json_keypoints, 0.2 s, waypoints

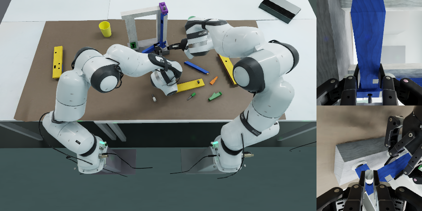R 581 -75 103, 37 69 -62, -50 71 50, 15. L 592 15 97, 96 27 2, -2 -2 100, 32. Camera -226 3 1034, 40 0 -92, -1 -100 0
{"right": {"points": [536.1, -158.1, 177.4, 589.5, -87.6, 94.6, 572.3, -62.9, 111.7]}, "left": {"points": [476.4, -17.8, 93.8, 591.3, 14.6, 122.7, 592.2, 15.7, 70.3]}}

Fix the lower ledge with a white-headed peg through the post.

{"right": {"points": [536.8, -157.5, 177.9, 586.2, -81.9, 98.3, 576.3, -67.5, 108.3]}, "left": {"points": [476.7, -21.3, 93.2, 592.1, 10.9, 105.7, 592.4, 11.2, 85.4]}}
